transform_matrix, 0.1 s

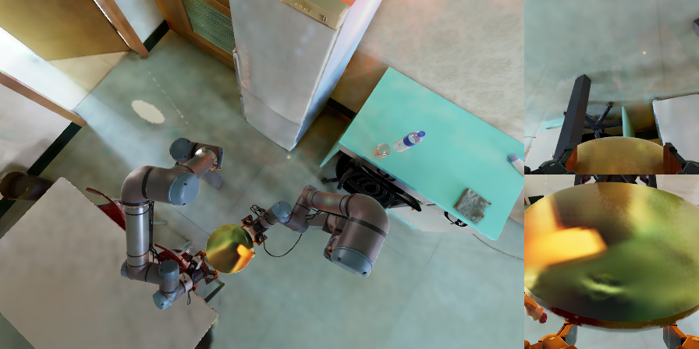R -260 -6 87, -60 36 -72, 52 86 -1, 87. L -425 89 94, 60 -36 -71, 51 86 -1, 88. Camera -171 -55 1366, 18 8 -98, 39 -92 0
right matrix: -0.612 0.516 -0.599 -0.260 0.374 0.857 0.356 -0.006 0.697 -0.006 -0.717 0.087; gripper: 0.087
left matrix: -0.613 0.512 0.603 -0.425 0.359 0.859 -0.364 0.089 -0.704 -0.007 -0.710 0.094; gripper: 0.088

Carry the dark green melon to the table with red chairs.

right matrix: -0.602 0.528 -0.599 -0.285 0.375 0.849 0.372 0.000 0.705 -0.001 -0.709 0.091; gripper: 0.088
left matrix: -0.601 0.524 0.603 -0.444 0.367 0.852 -0.374 0.096 -0.709 -0.003 -0.705 0.094
